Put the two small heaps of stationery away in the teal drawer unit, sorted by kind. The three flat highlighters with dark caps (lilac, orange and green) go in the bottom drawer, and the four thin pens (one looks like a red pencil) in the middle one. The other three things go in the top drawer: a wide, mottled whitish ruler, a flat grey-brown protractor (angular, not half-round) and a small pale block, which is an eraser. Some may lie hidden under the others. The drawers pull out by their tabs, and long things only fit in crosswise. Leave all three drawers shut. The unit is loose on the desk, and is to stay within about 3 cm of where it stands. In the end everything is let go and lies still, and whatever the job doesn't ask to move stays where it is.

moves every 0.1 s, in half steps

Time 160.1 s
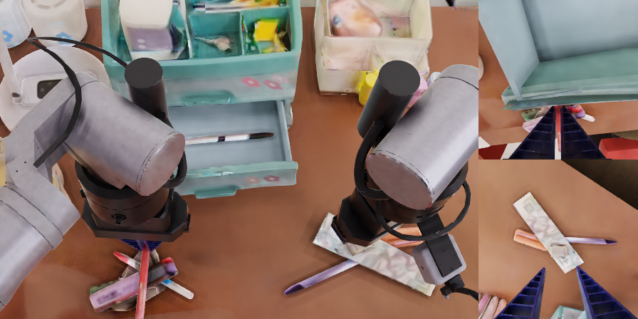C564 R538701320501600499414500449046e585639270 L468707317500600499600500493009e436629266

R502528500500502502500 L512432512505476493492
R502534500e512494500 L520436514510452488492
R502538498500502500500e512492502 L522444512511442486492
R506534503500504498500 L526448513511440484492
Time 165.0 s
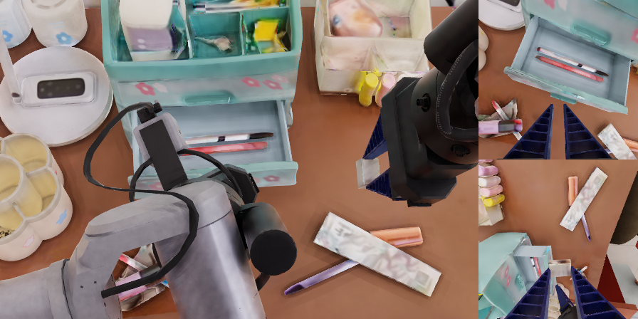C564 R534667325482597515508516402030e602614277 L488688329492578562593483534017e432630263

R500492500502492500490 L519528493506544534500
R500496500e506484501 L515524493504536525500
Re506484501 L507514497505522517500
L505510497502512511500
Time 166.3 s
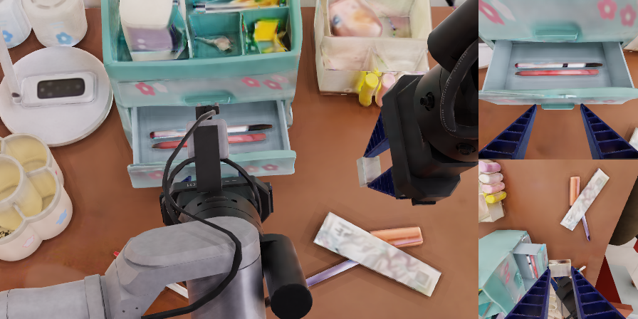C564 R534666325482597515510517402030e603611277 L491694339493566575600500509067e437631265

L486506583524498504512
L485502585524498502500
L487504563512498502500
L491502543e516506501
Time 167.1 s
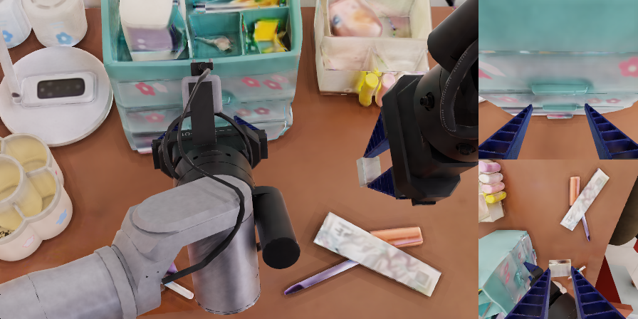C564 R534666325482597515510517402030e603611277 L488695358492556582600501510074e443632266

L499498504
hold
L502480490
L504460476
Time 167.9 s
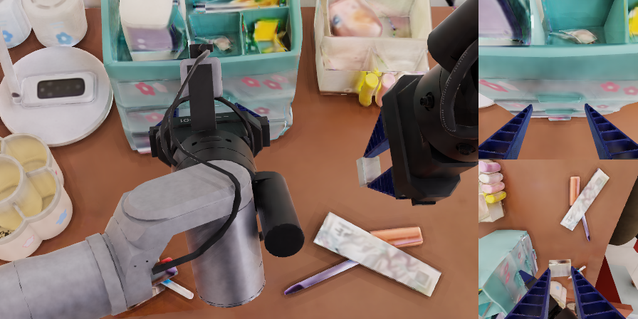C564 R534666325482597515510517402030e603611277 L488686358492556582600501510074e441629267

L497498508
hold
hold
hold
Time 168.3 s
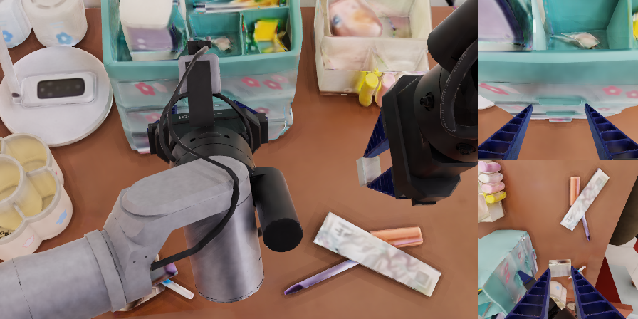C564 R534666325482597515510517402030e603611277 L488686358491556582600501510074e441629267

L500500500500500498466
L500500500500500498466
L500500498500500500479
L500500498500500500485
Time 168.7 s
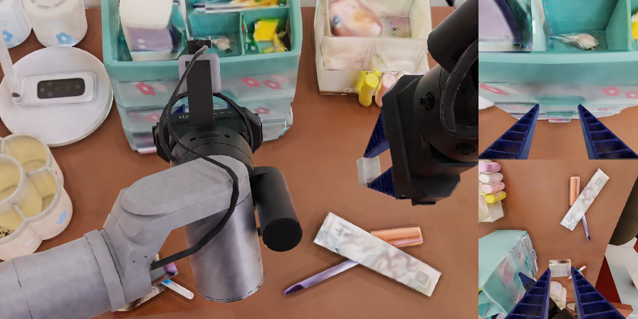C564 R534666325482597515510517402030e603611277 L488686358492556582600500510056e440628267

L500500498500500500485
L500500500500500500485
L501500482496500499490
L504500464490500498490
L506500444484500497490
L508500432482500497490
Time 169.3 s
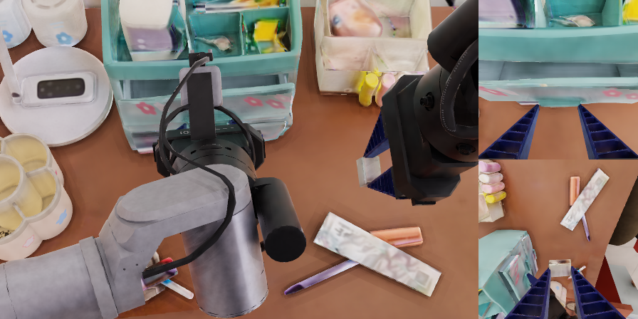C564 R534666325482597515510517402030e603611277 L489686349492563577600500510056e438628267

L508500428482500497490
L508500428480500499490
L506500442484500497490
L506500454488500498490e493512491
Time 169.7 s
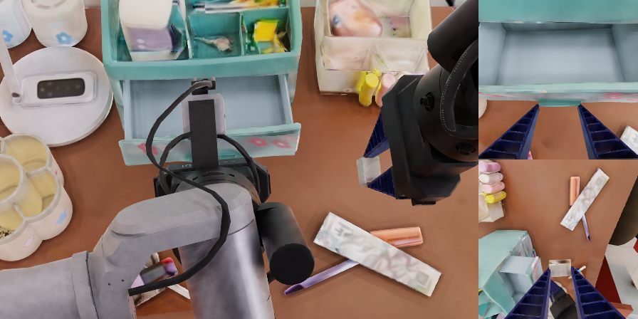C564 R534666325482597515510517402030e603611277 L490686336493572569600500509056e435628266

L503500468492500499490e497514491
L503500480494500499490
L502500490
hold
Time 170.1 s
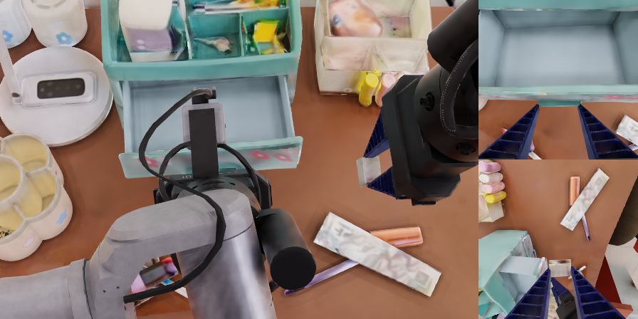C564 R534666325482597515510517402030e603611277 L490686333493574567600500509056e435629265

hold
hold
hold
L502500500500500500514
L502500500500500500513
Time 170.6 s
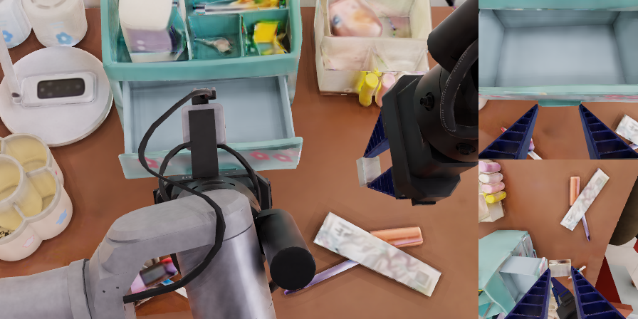C564 R534666325482597515510517402030e603611277 L490686333494574567600500509063e435629265

L500498500500500500509
hold
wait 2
R479498517502502498490 L499482484
R458498533505502495490 L498464465
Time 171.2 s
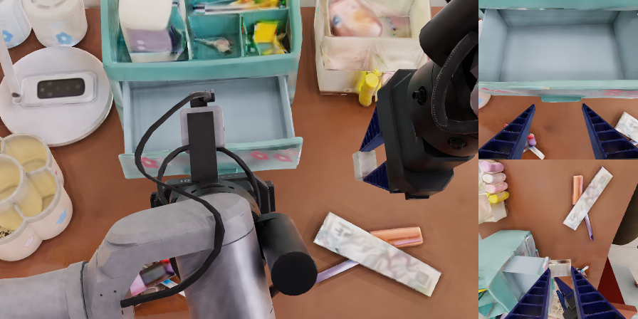C564 R531666327483597517509518402030e599611279 L490684330493575566600501510068e433628265

R433496545506502491490 L469454454494502499500
R425496556506502487490 L439452453488502498500
R419494561508502487490 L423452454488500498500
R420496561509502485490 L425456453488500498500
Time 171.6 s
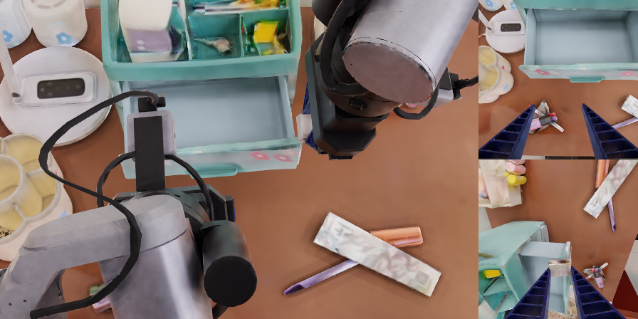C564 R515665339492597522509523403030e579608287 L477674320494580560600500510068e421622261

R427508559506502487490 L436464461490500498500
R434520556506504489490 L450470469494500499500e447454479
R467548541503504494490 L469480478e464456488
R490566525 L482486489498502500500
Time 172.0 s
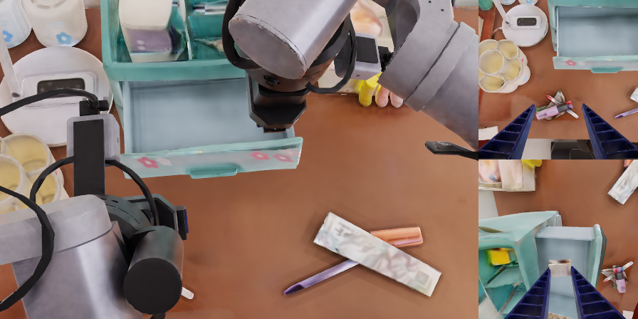C564 R504671349497596526509526404030e560606289 L468669314494583556600500510068e411615257

R506568515 L493496493
R499554508 L496498499
R499534506
R500524502 Le497476506
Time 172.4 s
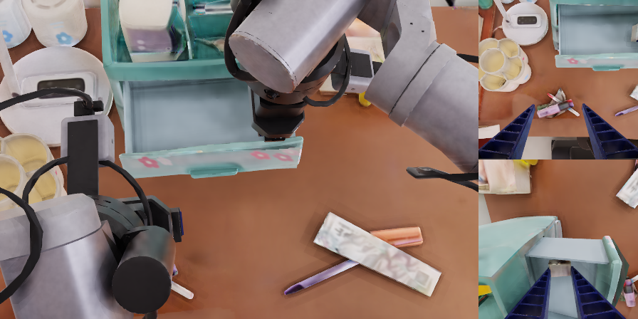C564 R505680352498597525508526404030e558610288 L467669314495583556600499510068e410614257

R500512502 Le497476506
R500506500
hold
hold
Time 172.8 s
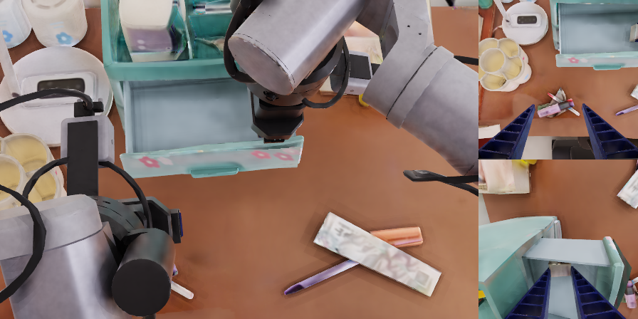C564 R505681352498597525508525404030e557610288 L467669314495583556600500509068e410611257

hold
hold
hold
hold
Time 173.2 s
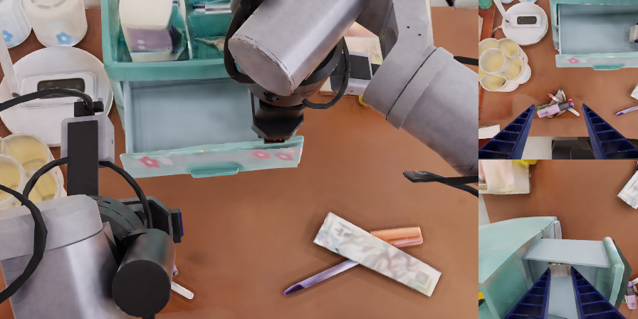C564 R505682352498597526509526404030e557610288 L467669314495583556600500509068e410611257

hold
hold
R500500500500498500514
R500500500500498500506
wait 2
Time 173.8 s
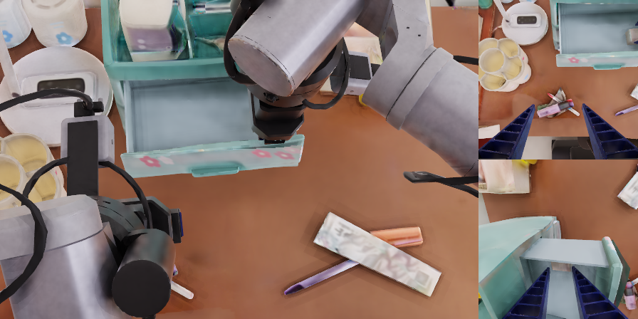C564 R505682352498597525509526404034e557610288 L467669314495583556600500509068e410611257

hold
hold
R501474494
R500448486
R510422475500502500500
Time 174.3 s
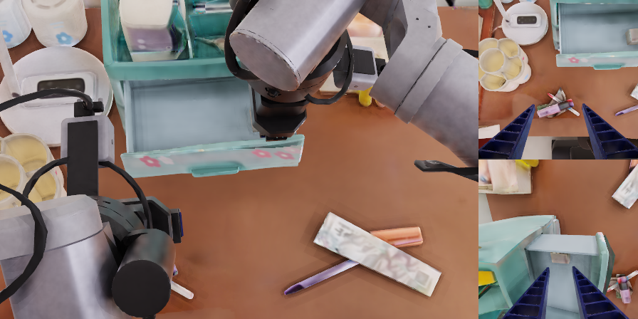C564 R505675349498597525509525404035e561609288 L467669314495583556600500509068e410611257

R520410465498504502500
R549442454495510505500
R575480444495516507500
R590514436491518507500
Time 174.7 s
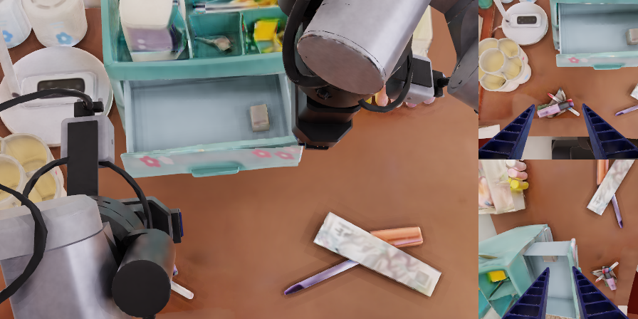C564 R517666339496598522498522402035e577608288 L467669314495583556600500509068e410611257

R584520435490518509500
R577542440490520509500
R572558445490520509500
R566570448490520509500
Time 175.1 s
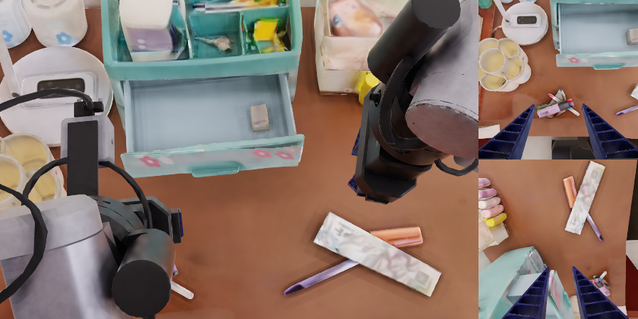C564 R533676328493598516482515403035e596615280 L467669314495583556600500509068e410611257

R563574454490520509500
R561578454490518509500
R562578456491520507500
R563578454491520507500
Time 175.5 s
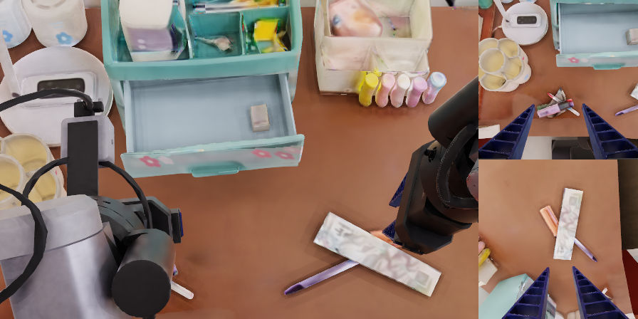C564 R545692319488599511468507405035e608622268 L467669314495583556600500509068e410611257

R563578454490520509500
R553566462491516507500
R544552469493514505500
R529532483495510503500
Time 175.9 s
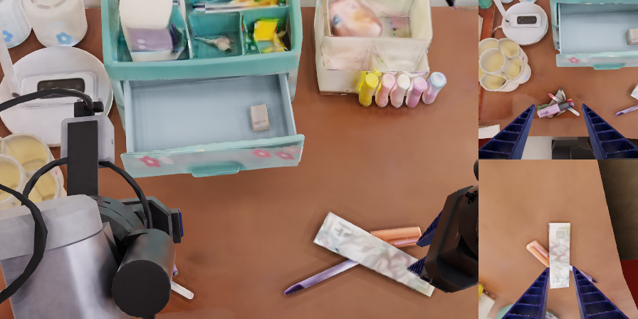C564 R555704311485599507458500409035e616625258 L467669314495583556600500509068e410611257

R522522488496506499500
R509508497
R506504499
R504500501
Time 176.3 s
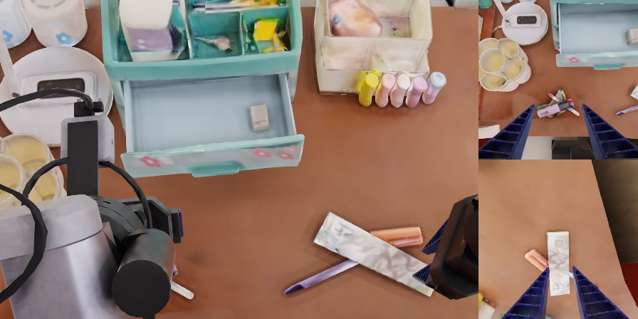C564 R556706310485599507456499410035e616625257 L467669314495583556600500509068e410611257

hold
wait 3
R504512501500500500520
R504526499500500500520
R503540496500500500511
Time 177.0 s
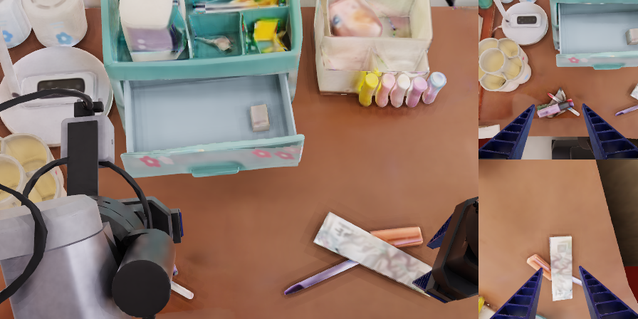C564 R558710311485599507456500410054e616626256 L467669314495583556600500509068e410611257

R501548496
R501544496
R500536498
R498522498500502500500
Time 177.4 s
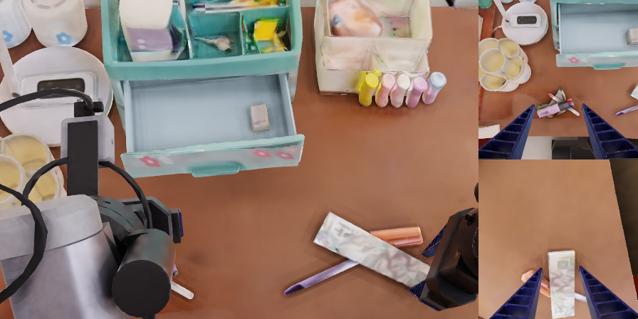C564 R558717311485599507455500410054e614630255 L467669314495583556600500509068e410611257

R498514498
R496506497
R496502499
hold
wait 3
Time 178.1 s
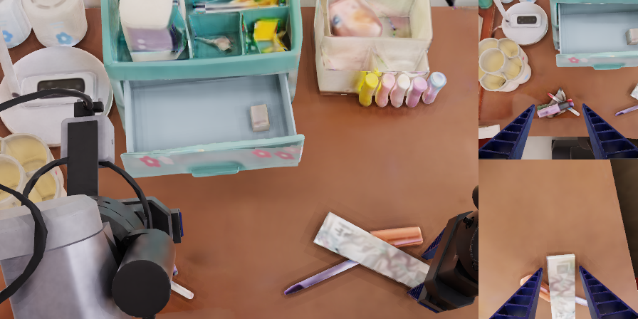C564 R558719310485599507455500411054e614630255 L467669314495583556600500509068e410611257

hold
hold
hold
R500500500500500502460
R500500500500500502460
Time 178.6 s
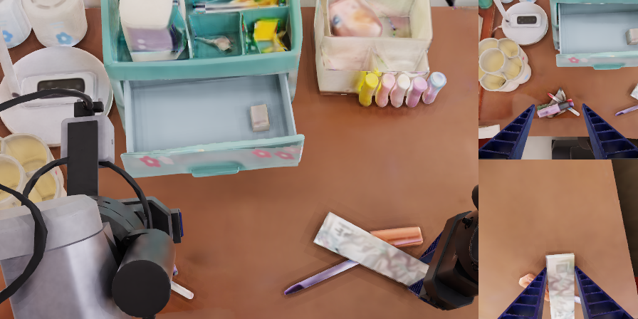C564 R558719310485599507455500411039e614630255 L467669314495583556600500509068e410611257

R502500500500500500460
R502500500500500500463
R502500500500500500463
R500500500500500500463
R500470500
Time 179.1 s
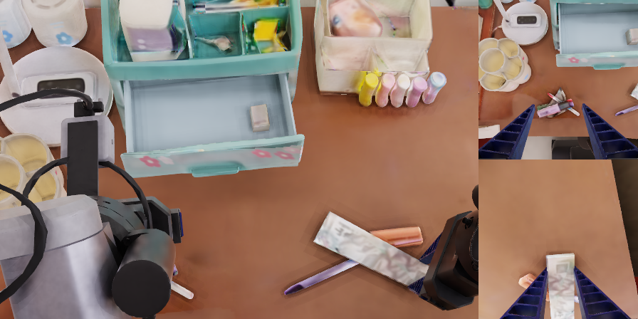C564 R558718310485599507455499411038e614630255 L467669314495583556600500509068e410611257

R500440500
R499446504
R498466502
R498484500
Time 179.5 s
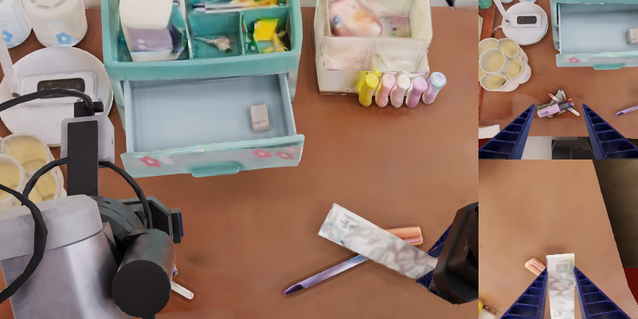C564 R558709310485599507455499411038e617626256 L467669314495583556600500509068e410611257

R498492502
hold
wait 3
R479478505502494498490
R456458507505490495490
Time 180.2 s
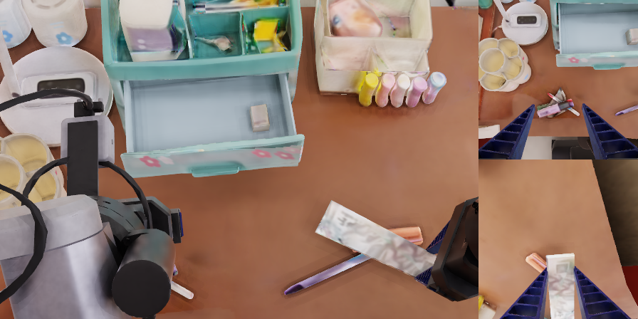C564 R556706311486599508457501410038e615625258 L467669314495583556600500509068e410611257

R427434512507484495490
R413422509507478493490
R406414514511478494490
R409414513511478494490
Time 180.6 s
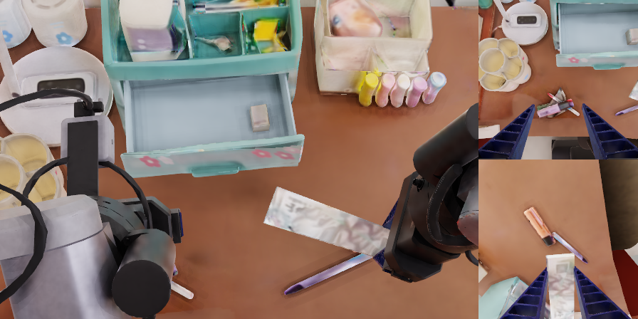C564 R539690313490599512470508405038e606623269 L467669314495583556600500509068e410611257

R411414513510478491490
R408414515510478491490e418472565
R410420527510478491490
R414426540510478491490
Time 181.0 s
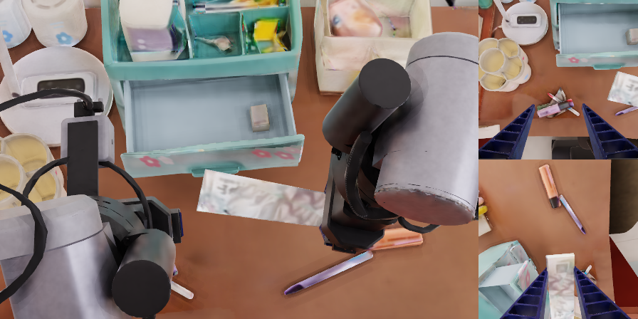C564 R520673318494598517486516402038e589617282 L467669314495583556600500509068e410611257

R425442568510478491490
R438458591510478491490e417438536
R451474607510482491490e418442527
R460484615510482491490
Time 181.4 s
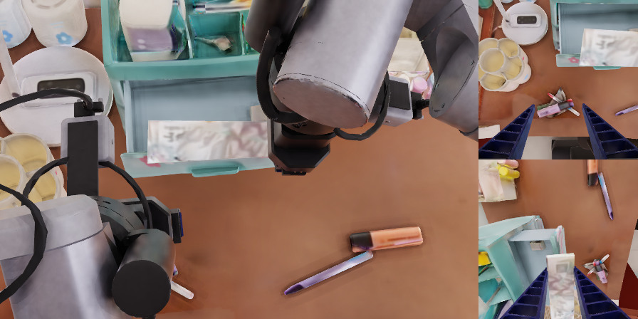C564 R507664337496597523505523403038e571607289 L467669314495583556600500509068e410611257

R472520593505488493490
R481548574503494494490
R493560543
R500554522
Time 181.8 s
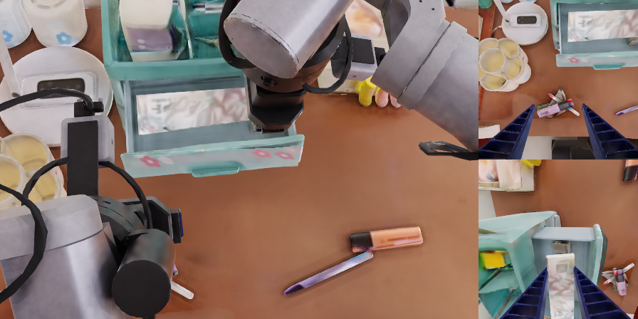C564 R504673350498597525510525404037e559606289 L467669314495583556600500509068e410611257

R502540511
R501528504
R500512502
R500506500
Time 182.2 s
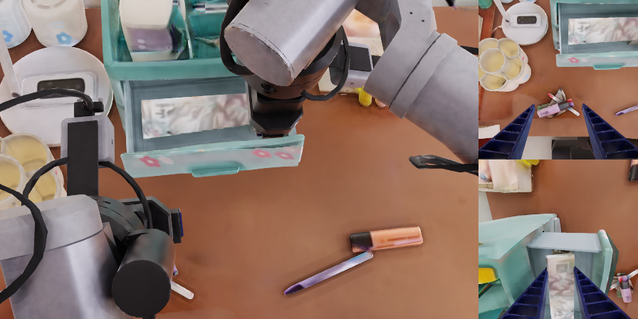C564 R504677351498597525510525404037e557608288 L467669314495583556600500509068e410611257

hold
hold
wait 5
R500500500502500500514 L500500500500500500507
R500500500500500500506 L500500500500500500507
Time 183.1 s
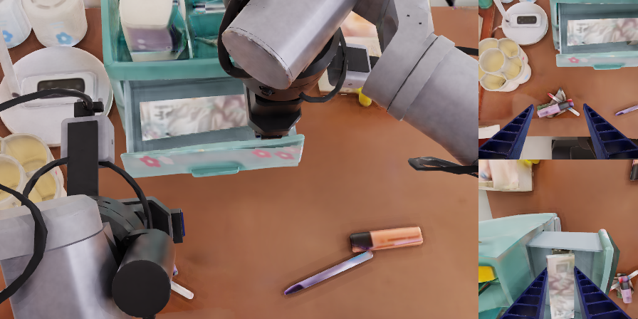C564 R504677351498597525510525404041e557608288 L467669314495583556600500509072e410611257

hold
hold
hold
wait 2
R499474492 L524508514504500501500
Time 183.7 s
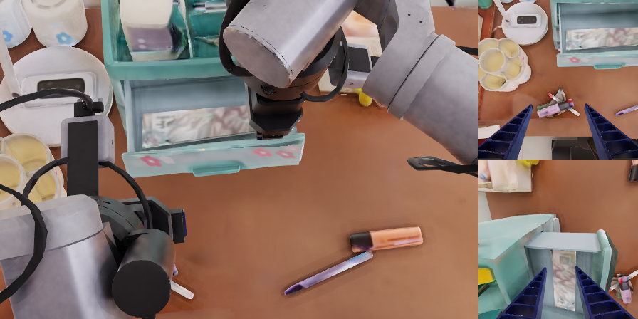C564 R504677350498597525510525404043e558607289 L468669314495583556600500509074e411612258

R500448486 L550516529508500501500
R523438473498500502500 L574528543512498502500
R547444461495500503500 L586534553514498502500
R575476456491498505500 L576532543510500502500
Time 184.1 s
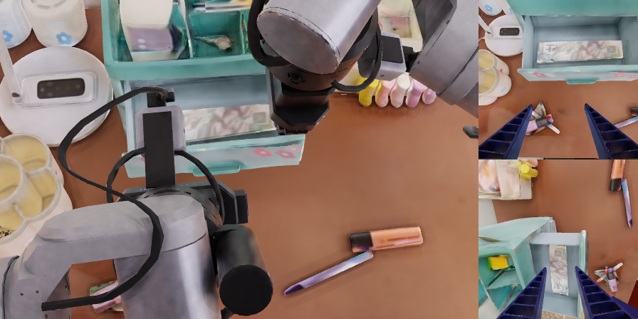C564 R511666344497597523509523403043e569605289 L484674323494577563600500510074e425618266

R586502450489498506500 L559524536510498502500
R587536452487500506500 L536516524506498501500
R576554456486498508500 L524510514504500501500e526494515
R568572459486498508500 L509504510e510486510
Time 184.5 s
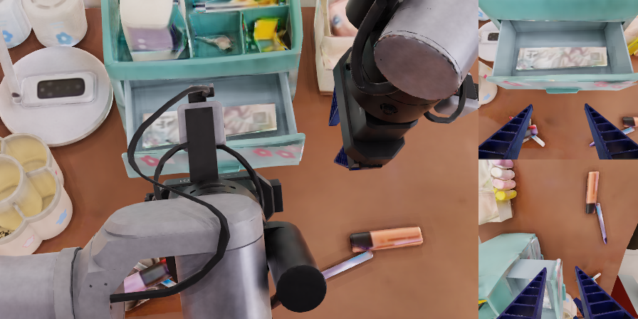C564 R528673335492599514510515402043e588610285 L491677328494574567599499510074e433620269

R563580466489500506500 L503500505
R557586465487500506500
R559586465487500506500
R560586468487500506500
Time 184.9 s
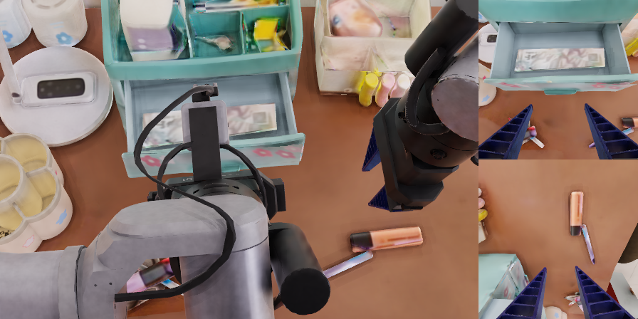C564 R539690329487599506510507401043e598618278 L491677328494574567599500510074e433619270

R562586468487502506500
R551570472489502504500e520538467 Le501486506
R543556477491502503500e513532474 Le501482506
R523536484493502503500
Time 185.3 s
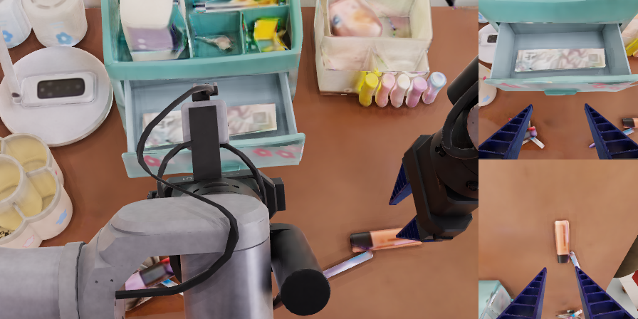C564 R549704324484599499510501400043e602624272 L491677328493574567599500510074e433617270

R516524489
R507510495
R503506496
hold
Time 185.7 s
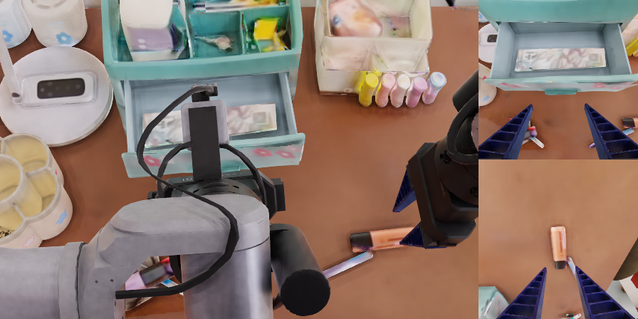C564 R550706323484599499510500400043e602625271 L491677328493574567599500510074e433617270

hold
hold
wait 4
R500512500 L500512522506500501500
R502524502 L498522546514500502500
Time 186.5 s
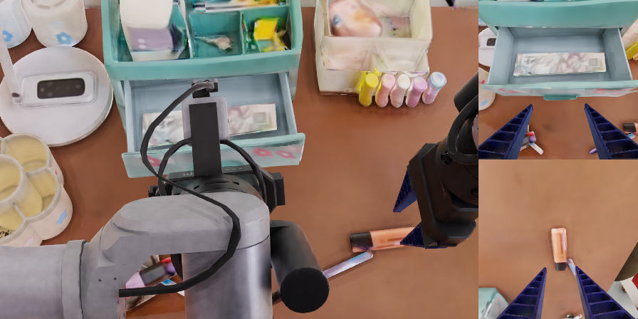C564 R551707323484599499509500400043e602626271 L491678332493571570599500510074e434617270

R502540500498498502500 L493520566518498503500
R502550498 L491512578520498503500
R505544497 L487504585522498504500
R504534499 L487504585522498504500
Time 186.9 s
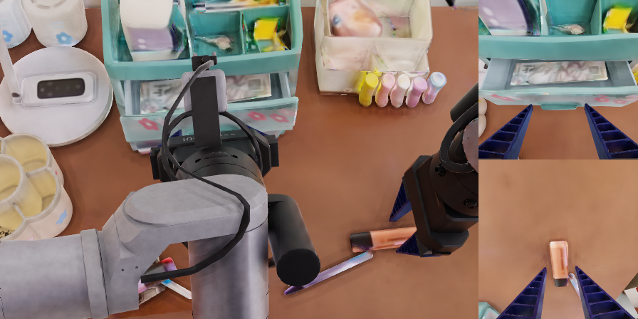C564 R551716323483598498510499401043e599629271 L490680348491560580599500511074e437620271

R502522500 L489502565514498502500e517520497
R500516498 L492502545e513514498
R500508500 L495502530
L496498524
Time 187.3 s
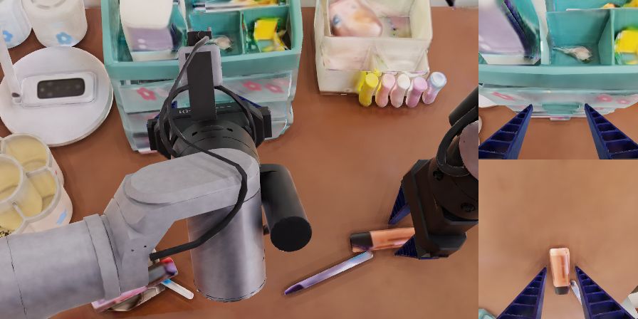C564 R552718323483598498510499400043e598630271 L488681357490557582599500511074e440622271

L499498516
L500496510
L501498504
L501496504
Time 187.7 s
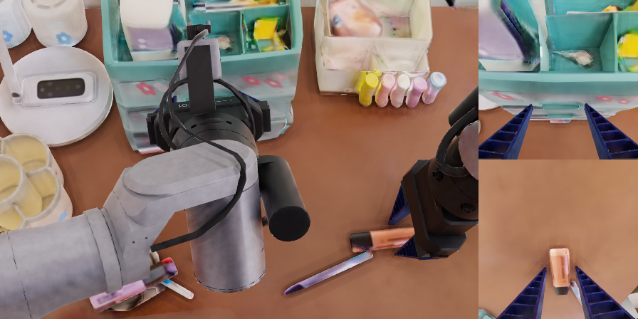C564 R552718323483599497510499401043e598630271 L488681359490557582599500511074e441622271

L503524492
L503550480
L502592476
L503614482
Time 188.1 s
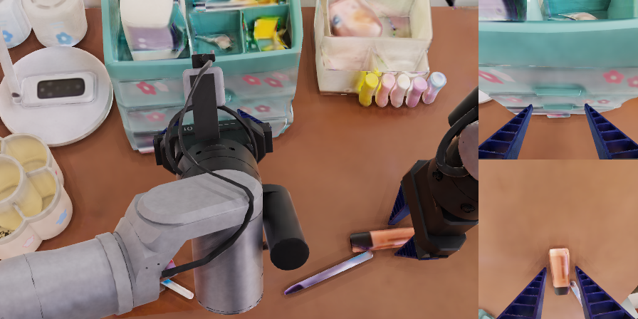C564 R551718323483599497510499401043e598630271 L489693356491556582599499511074e443628268

L498624487
L493620493e547564463
L491586505e543546473
L490558510
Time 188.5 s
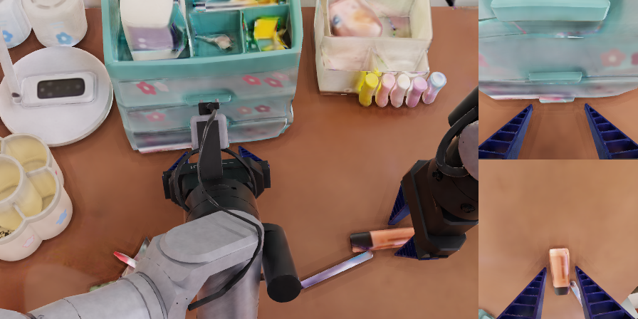C564 R551718323483599497510499401043e598630271 L489714356491557582599500511074e452638263

L493526517
L496516510
L497506504
hold
